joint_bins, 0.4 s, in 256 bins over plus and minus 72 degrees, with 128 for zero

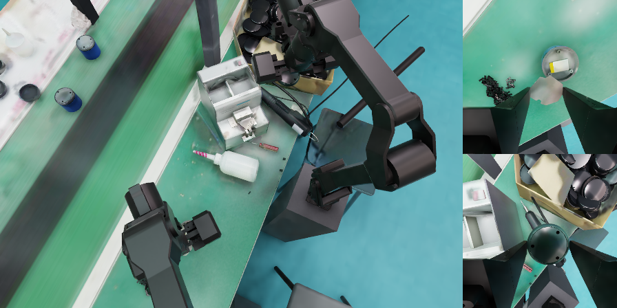R joints -43 80 74 -71 2 9, 202 -424 175, 15 -19 -97, -79 -62 0, 54. L joints -37 105 81 -69 0 1, 262 36 85, -3 2 -100, -61 -79 1, 40. Camera 151 1 783, 14 -29 -95, -91 -42 0

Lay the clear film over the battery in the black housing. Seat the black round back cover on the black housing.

132 108 123 113 124 116 147 122 125 125 128 128 127 109
